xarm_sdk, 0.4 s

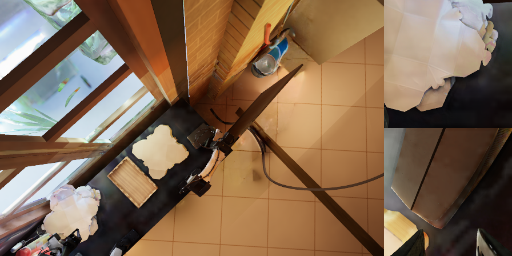R 116 -577 116, 37 13 -92, -82 -41 -39, 41. L 273 352 293, 44 -2 -90, -2 -100 2, 98. Camera 188 -496 1382, 6 -6 -100, -68 -73 0
right.set_servo_cartesian([116.1, -577.1, 116.0, -157.0, -2.6, -64.6])
right.set_gripper_position(355)
left.set_servo_cartesian([273.4, 352.4, 293.1, 179.0, -26.0, -0.5])
left.set_gripper_position(850)

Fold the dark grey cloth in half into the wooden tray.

right.set_servo_cartesian([125.0, -564.8, 130.7, -166.4, -4.5, -44.7])
right.set_gripper_position(358)
left.set_servo_cartesian([273.4, 352.4, 293.2, 179.0, -26.0, -0.5])
